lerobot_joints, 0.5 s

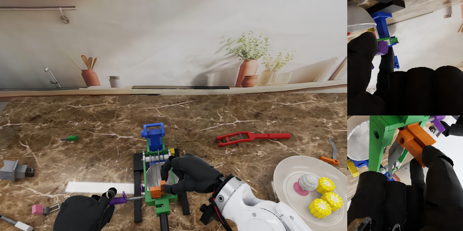R joints -96 -68 65 -107 -31 -5 15, 377 15 158, -16 97 -18, -97 -12 21, 9, tips 13 -140 193, 19 -149 181, -25 -133 94, -8 -135 88, 8 -125 80. L joints 116 -54 -64 -100 75 19 45, 350 143 102, 51 -64 -57, 80 11 59, 13, tips -1 138 196, 5 154 185, -23 131 94, -13 128 84, 4 124 76. Camera 160 -10 625, 69 0 -73, 0 -100 0
{"right_j1.pos": -96.2, "right_j2.pos": -68.2, "right_j3.pos": 65.5, "right_j4.pos": -106.8, "right_j5.pos": -31.4, "right_j6.pos": -5.0, "right_j7.pos": 14.5, "right_grip.pos": 9, "right_thumb_x.pos": 13.1, "right_thumb_y.pos": -139.6, "right_thumb_z.pos": 193.4, "right_index_x.pos": 18.9, "right_index_y.pos": -149.5, "right_index_z.pos": 181.1, "right_middle_x.pos": -25.5, "right_middle_y.pos": -133.3, "right_middle_z.pos": 93.9, "right_ring_x.pos": -7.9, "right_ring_y.pos": -135.4, "right_ring_z.pos": 87.9, "right_little_x.pos": 8.2, "right_little_y.pos": -124.8, "right_little_z.pos": 79.8, "left_j1.pos": 115.8, "left_j2.pos": -53.9, "left_j3.pos": -63.6, "left_j4.pos": -99.9, "left_j5.pos": 75.0, "left_j6.pos": 18.5, "left_j7.pos": 44.9, "left_grip.pos": 14, "left_thumb_x.pos": -0.6, "left_thumb_y.pos": 137.8, "left_thumb_z.pos": 195.6, "left_index_x.pos": 5.4, "left_index_y.pos": 154.1, "left_index_z.pos": 185.2, "left_middle_x.pos": -22.7, "left_middle_y.pos": 130.7, "left_middle_z.pos": 94.1, "left_ring_x.pos": -13.1, "left_ring_y.pos": 128.4, "left_ring_z.pos": 84.4, "left_little_x.pos": 4.4, "left_little_y.pos": 123.6, "left_little_z.pos": 75.9}

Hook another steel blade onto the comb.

{"right_j1.pos": -96.5, "right_j2.pos": -68.2, "right_j3.pos": 65.4, "right_j4.pos": -105.8, "right_j5.pos": -31.5, "right_j6.pos": -5.9, "right_j7.pos": 13.8, "right_grip.pos": 0, "right_thumb_x.pos": 12.9, "right_thumb_y.pos": -139.4, "right_thumb_z.pos": 193.6, "right_index_x.pos": 18.8, "right_index_y.pos": -149.8, "right_index_z.pos": 181.4, "right_middle_x.pos": -25.5, "right_middle_y.pos": -133.3, "right_middle_z.pos": 93.9, "right_ring_x.pos": -7.9, "right_ring_y.pos": -135.4, "right_ring_z.pos": 87.9, "right_little_x.pos": 8.3, "right_little_y.pos": -124.7, "right_little_z.pos": 79.9, "left_j1.pos": 115.8, "left_j2.pos": -53.9, "left_j3.pos": -63.6, "left_j4.pos": -99.9, "left_j5.pos": 75.0, "left_j6.pos": 18.5, "left_j7.pos": 44.9, "left_grip.pos": 0, "left_thumb_x.pos": -1.3, "left_thumb_y.pos": 138.2, "left_thumb_z.pos": 195.7, "left_index_x.pos": 5.2, "left_index_y.pos": 154.4, "left_index_z.pos": 185.5, "left_middle_x.pos": -22.8, "left_middle_y.pos": 130.7, "left_middle_z.pos": 94.1, "left_ring_x.pos": -13.1, "left_ring_y.pos": 128.4, "left_ring_z.pos": 84.4, "left_little_x.pos": 4.4, "left_little_y.pos": 123.7, "left_little_z.pos": 75.9}
